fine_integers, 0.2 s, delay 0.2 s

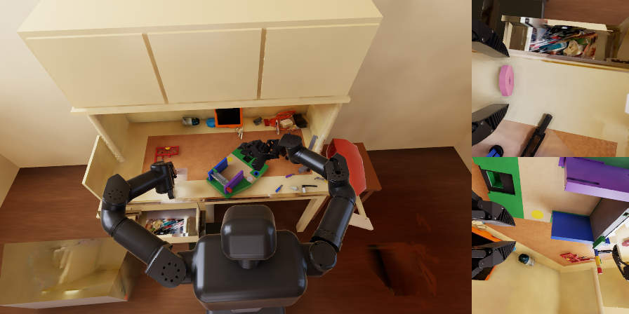R 625 -21 134, 43 70 -57, 30 48 82, 25. L 458 360 11, -1 1 -100, 99 14 -1, 73. Camera -165 36 1249, 55 -2 -83, -5 -100 -1
62503,-2101,13377,7133,24789,12972,2474,45786,36018,1085,-20492,-23663,-17,7336

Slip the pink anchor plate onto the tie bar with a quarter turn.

62504,-2098,13382,7129,24793,12950,2430,45854,35930,1138,-20509,-23681,-9,3354
